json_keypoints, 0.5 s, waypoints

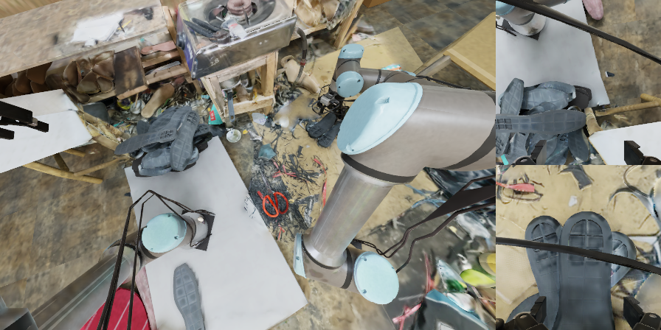R 643 -253 77, -18 -9 -98, 65 73 -19, 88. L 190 608 504, 16 6 -98, -34 94 0, 88. Camera 73 -4 802, 33 15 -93, 18 -98 -9
{"right": {"points": [665.0, -242.3, 194.4, 607.9, -292.2, 87.0, 678.1, -213.2, 66.8]}, "left": {"points": [170.4, 601.4, 621.9, 171.6, 658.7, 503.5, 208.7, 557.7, 503.9]}}

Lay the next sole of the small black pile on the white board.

{"right": {"points": [659.5, -243.6, 154.0, 602.1, -293.2, 46.6, 672.8, -214.9, 26.4]}, "left": {"points": [170.2, 601.4, 621.9, 171.7, 658.7, 503.5, 208.9, 557.7, 504.0]}}
